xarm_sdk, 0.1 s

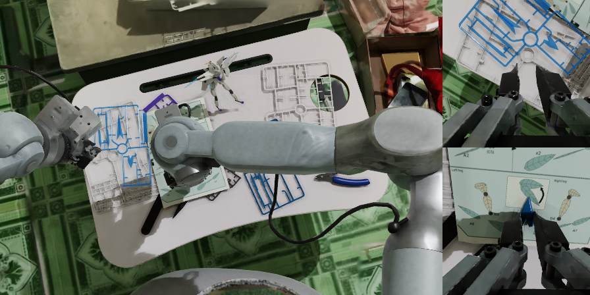R 348 106 20, 0 0 -100, 42 -91 0, 11. L 387 296 100, 23 -20 -95, -65 -76 0, 17. Camera 124 25 1207, 25 2 -97, 7 -100 0
right.set_servo_cartesian([347.9, 106.0, 19.9, -179.9, 0.1, 25.0])
right.set_gripper_position(105)
left.set_servo_cartesian([387.1, 295.7, 99.7, 179.9, -17.9, -40.3])
left.set_gripper_position(153)

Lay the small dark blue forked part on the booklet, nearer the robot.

right.set_servo_cartesian([349.7, 105.7, 20.7, -179.9, 0.0, 25.0])
right.set_gripper_position(55)
left.set_servo_cartesian([387.1, 295.6, 99.8, 180.0, -17.9, -40.3])
left.set_gripper_position(157)
